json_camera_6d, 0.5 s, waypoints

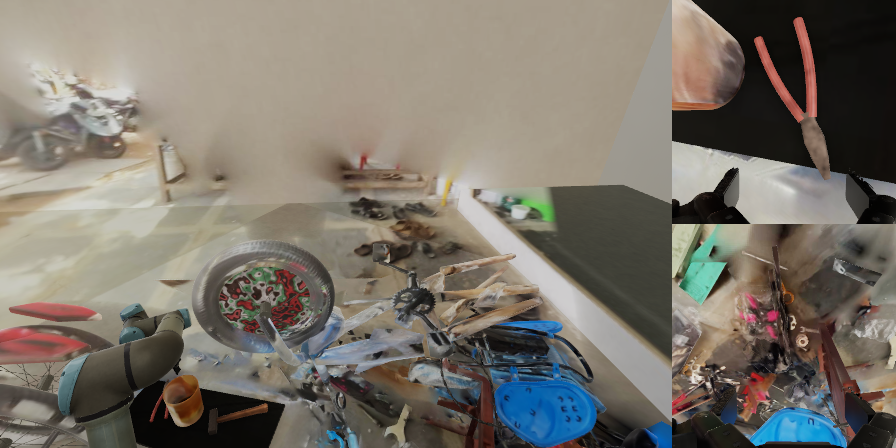R 426 549 616, 24 62 74, -83 -26 49, 88. L -674 602 1302, 28 90 33, -95 21 21, 85. Camera 1201, 0 -89 -46
{"right": {"position": [0.426, 0.549, 0.616], "rotation": [-0.494, 0.740, -0.456, -0.834, -0.256, 0.488], "gripper": 0.088}, "left": {"position": [-0.674, 0.602, 1.302], "rotation": [-0.122, 0.377, -0.918, -0.953, 0.214, 0.214], "gripper": 0.085}}

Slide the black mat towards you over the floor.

{"right": {"position": [0.426, 0.549, 0.616], "rotation": [-0.494, 0.740, -0.456, -0.834, -0.256, 0.488], "gripper": 0.088}, "left": {"position": [-0.746, 0.643, 1.316], "rotation": [-0.279, 0.496, -0.822, -0.908, 0.143, 0.394], "gripper": 0.086}}
